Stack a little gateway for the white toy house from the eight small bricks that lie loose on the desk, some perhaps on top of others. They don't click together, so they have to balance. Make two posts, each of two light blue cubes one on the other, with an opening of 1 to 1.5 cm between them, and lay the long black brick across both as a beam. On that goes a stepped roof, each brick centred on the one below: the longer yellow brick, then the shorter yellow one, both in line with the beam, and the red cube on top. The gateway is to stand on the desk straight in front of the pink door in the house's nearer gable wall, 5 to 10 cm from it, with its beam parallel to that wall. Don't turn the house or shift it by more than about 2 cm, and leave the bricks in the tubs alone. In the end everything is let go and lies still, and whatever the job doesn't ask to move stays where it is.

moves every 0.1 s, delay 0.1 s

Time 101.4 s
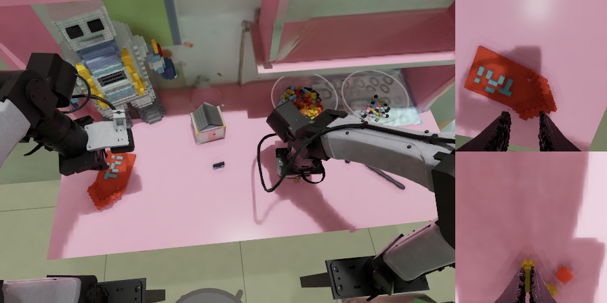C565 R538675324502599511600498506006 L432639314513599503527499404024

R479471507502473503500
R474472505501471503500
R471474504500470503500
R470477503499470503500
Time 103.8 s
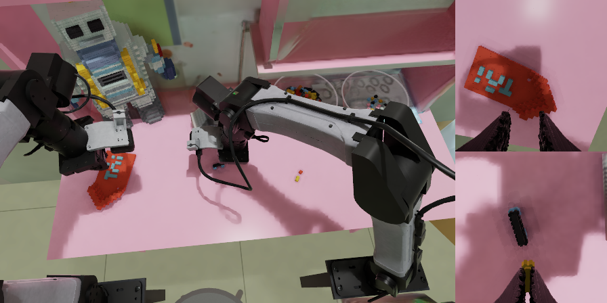C565 R497666330490599503496496600006 L432639314513599503527499404024

R485499494495483502500
R485499494495484502500
R487500494495484502500
R488500493495483502500
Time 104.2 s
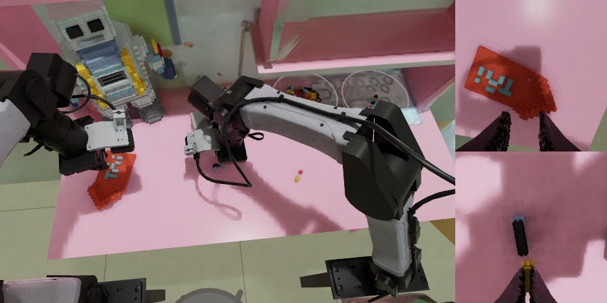C565 R495667330490600501483497599006 L432639314513599503527499404024

R490499493495487502500
R491498493495491502500
R491497493495494503500
R492496493495496503500
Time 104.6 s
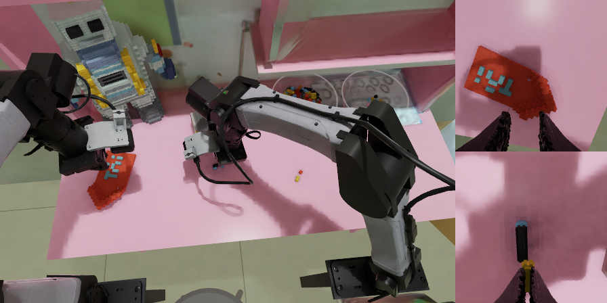C565 R494668330491600500473497596006 L432639314513599503527499404024

R492496493495497503500
R492496494495498502500
R493497495496498502500
R496499495497499501500
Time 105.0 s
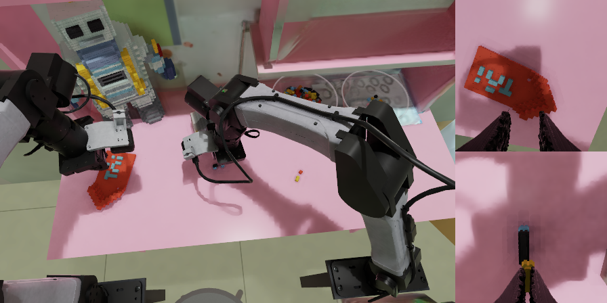C565 R493667329489599498471499596006 L432639314513599503527499404024

R500500496
R501500498
hold
hold
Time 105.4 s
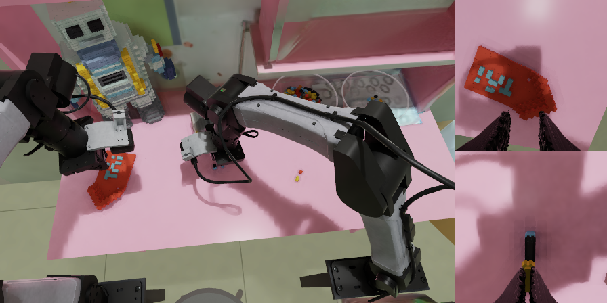C565 R492667328489599495470501596006 L432639314513599503527499404024

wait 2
R498502501
R497504501
R496505500
R496505501
R496505502
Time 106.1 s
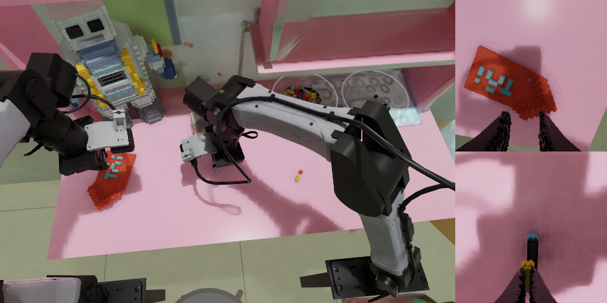C565 R492668327490599494470502595006 L432639314513599503527499404024

R496505503
R496505503
R496506503
R496506503
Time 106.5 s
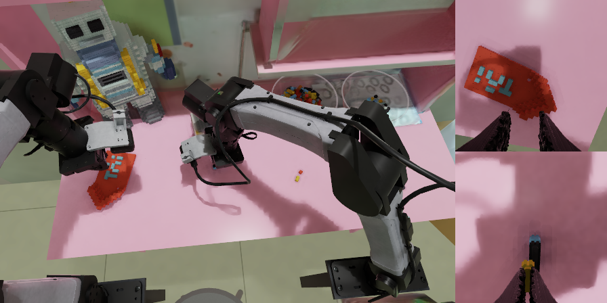C565 R492669327490599494470503595006 L432639314513599503527499404024

R496506503
R497506503
R497507502
R498507502
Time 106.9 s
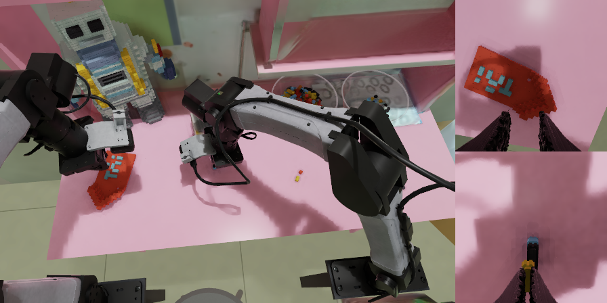C565 R492669327490599494470502595006 L432639314513599503527499404024

R498507502
R499506501
R499504501
R499502501
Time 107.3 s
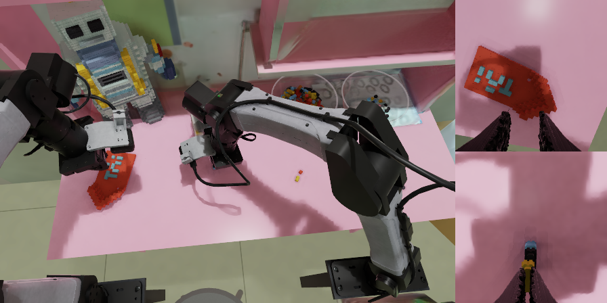C565 R491671327489599495470501595006 L432639314513599503527499404024

hold
hold
hold
hold
